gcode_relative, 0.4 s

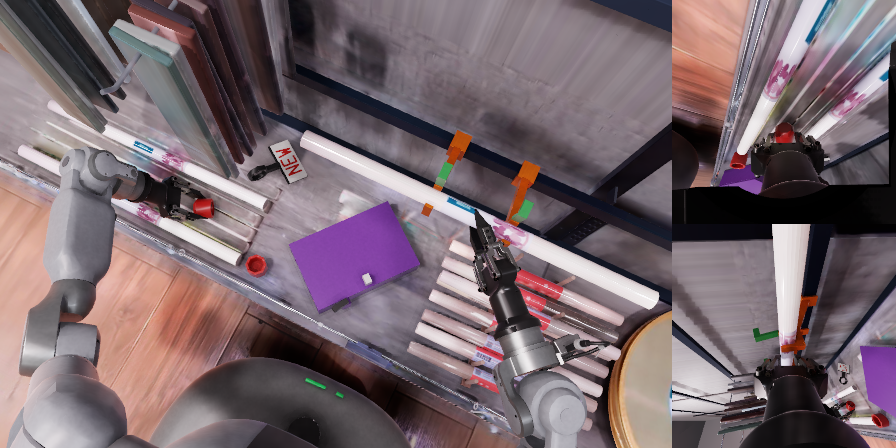R 526 -95 420, 74 66 -9, -12 0 -99, 28. L 422 451 25, 27 -50 -82, 88 48 0, 45. Camera 181 -19 1291, 26 13 -96, 45 -89 0

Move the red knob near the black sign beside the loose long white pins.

T1 G91 G1 X-0.2 Y0.4 Z0.3 A-0.1 B0.0 C0.4 S48.3
T2 G91 G1 X0.2 Y0.3 Z1.3 A0.0 B0.0 C0.0 S62.6
